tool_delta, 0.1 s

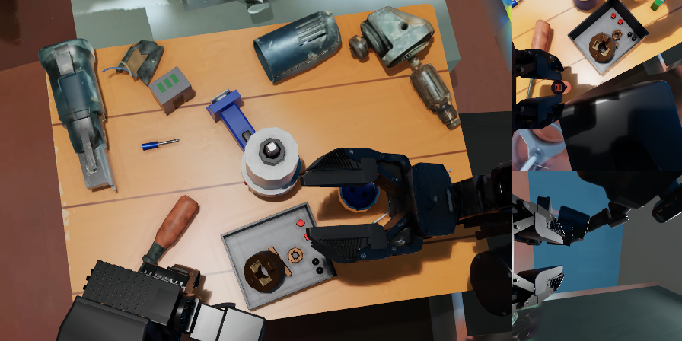R 59 752 110, -90 -42 -9, -10 0 100, 43. L -98 979 11, 8 100 -2, -31 0 -95, 28. Camera 1016, 0 98 19, 100 0 0

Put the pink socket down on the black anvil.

R500500500500500500499 L501501491500500500487
